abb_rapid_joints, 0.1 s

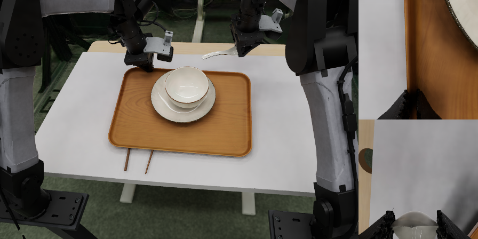R joints 18 138 132 -72 1 93, 489 -149 94, 19 6 -98, -95 -25 -20, 39. L joints -22 121 97 -52 5 68, 420 123 68, 18 -17 -97, -98 1 -18, 9. Camera -167 -67 560, 62 12 -78, 11 -99 -6
T_ROB_R: MoveAbsJ [18.2,137.9,132.1,-72.3,0.6,92.9], vmax, fine, tool0;
T_ROB_R: g_MoveTo 39.4;
T_ROB_L: MoveAbsJ [-22.0,120.7,96.9,-52.5,4.9,68.0], vmax, fine, tool0;
T_ROB_L: g_MoveTo 9.2;

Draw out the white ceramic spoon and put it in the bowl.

T_ROB_R: MoveAbsJ [17.8,136.9,132.4,-73.2,0.5,93.4], vmax, fine, tool0;
T_ROB_R: g_MoveTo 0.0;
T_ROB_L: MoveAbsJ [-22.0,120.7,96.9,-52.5,4.9,67.9], vmax, fine, tool0;
T_ROB_L: g_MoveTo 0.0;
